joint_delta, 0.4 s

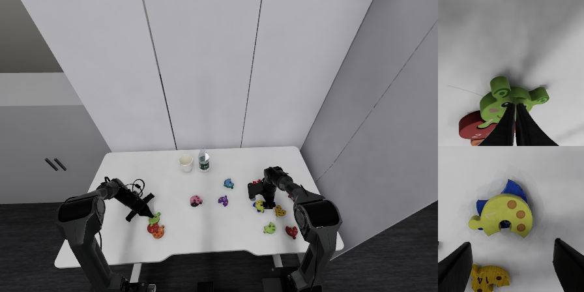R joints 9 108 -67 -4 54 -79, 338 -265 57, 1 -2 -100, 100 -4 1, 68. L joints 13 117 -65 -31 65 -9, 303 270 27, -19 -51 -84, 67 -69 27, 0. Camera -81 -15 880, 69 -4 -72, -5 -100 1

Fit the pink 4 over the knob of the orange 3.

R397515471508503381499 L498504502504494499500
